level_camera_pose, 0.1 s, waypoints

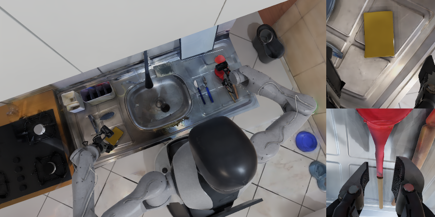R 407 1313 346, -3 100 8, 90 -1 44, 32. L -313 1222 -16, 25 89 37, 79 4 -62, 105. Camera 1345, 0 99 13, 100 0 0
R602828336497600508590499544032 L422805246525589537579504438105

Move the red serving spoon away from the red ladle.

R602832336497600508590500545027 L422805246526589537578503438106
